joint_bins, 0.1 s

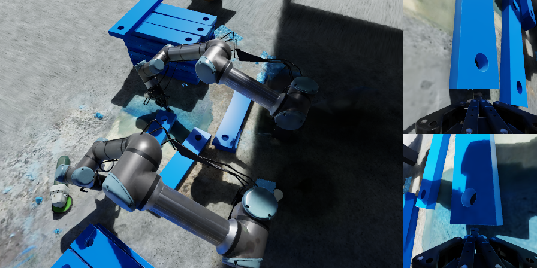R joints 88 -13 38 -75 -80 83, 681 -147 26, -62 19 -76, 78 10 -62, 0. L joints 94 -24 64 -92 -108 -93, 612 399 27, -55 -34 -76, -78 -11 62, 0. Camera 57 624 1212, 25 -49 -83, -89 -46 0

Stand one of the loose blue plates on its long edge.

128 128 128 128 128 128 0 128 128 128 128 128 128 1
